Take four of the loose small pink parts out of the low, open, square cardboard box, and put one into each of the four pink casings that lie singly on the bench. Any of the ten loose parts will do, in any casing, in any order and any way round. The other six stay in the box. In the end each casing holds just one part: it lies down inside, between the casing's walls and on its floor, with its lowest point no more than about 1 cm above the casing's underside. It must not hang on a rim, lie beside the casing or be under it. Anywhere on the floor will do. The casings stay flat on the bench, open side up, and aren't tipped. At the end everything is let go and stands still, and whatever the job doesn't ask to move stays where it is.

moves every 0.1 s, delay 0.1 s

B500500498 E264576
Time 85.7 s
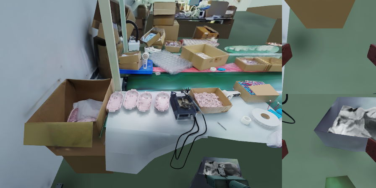C540 R600709320501585552600501497086e605637209 L400712306501584555600500498086e392635195 E495542

R502499499 L503500501 E264576
R502499500 L503500501 E312529
E382503
L501501502 E454500
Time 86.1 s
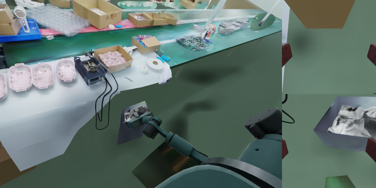C549 R534708363470585543582500557086e603635277 L381710232469584545582500558086e441633138 E461555

L501501502 E491500
hold
hold
R504501501499501500500e502500500
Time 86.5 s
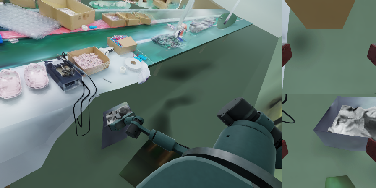C546 R513708367463585537572500570086e596635293 L383711213462584539571500570086e458634130 E453555

R516504504498505500500e507499502
R531507509496510499500e514498504
R547510513493514499500e521496507
R561509516491518499500e527494509
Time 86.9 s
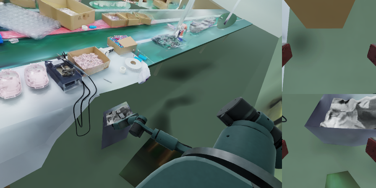C546 R523710369468587536579504561086e600635294 L383711213462584539571500570086e458634130 E453555

R573507518491522498500e533491510
R581503519491525499500e537488511
R588498520491528499500e541484512
R591490522491531499500e543480515
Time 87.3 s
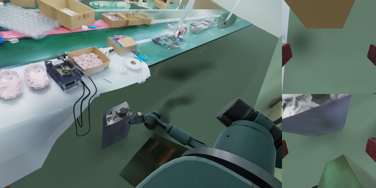C546 R555713377481593532596510528086e615630298 L383711213462584539571500570086e458634130 E453555

R592481522492532500500e544475515
R590472522494532500500e545471515
R585464521495533501500e544466516
R578455522497533501500e542462517
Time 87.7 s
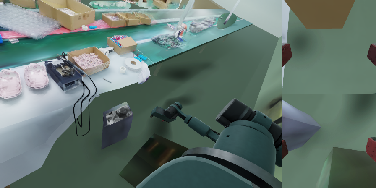C546 R594704387496596526597511476086e633619305 L383711213462584539571500570086e458634130 E453555

R569447521498532502500e539458517
R559442520499530503500e535455517
R548438519499528503500e530454518
R536436517500526503500e525453518
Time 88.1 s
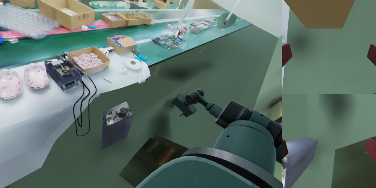C546 R623680396504597523573513433086e649601312 L383711213462584539571500570086e458634130 E453555

R525435516501524503500e521452518
R516436515501521503500e516453518
R508439512500519503500e511455517
R500444510500516503500e507458516
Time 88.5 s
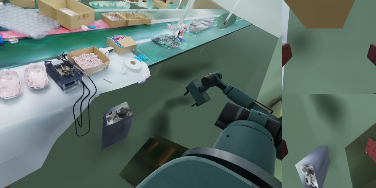C546 R632653402507598521542516411086e658581320 L383711213462584539571500570086e458634130 E453555

R495450508500513503500e505462514
R492457505500511503500e502466512
R490464503500509502500e501472510
R491472501500507501500e499478508
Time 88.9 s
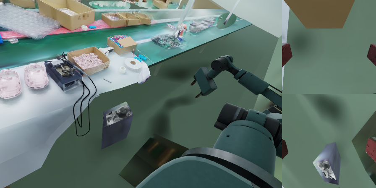C546 R630632405506598520523518404086e660565326 L383711213462584539571500570086e458634130 E453555

R493480501500505501500e499484506
R495489500e499491503
R498496500e500497501
hold
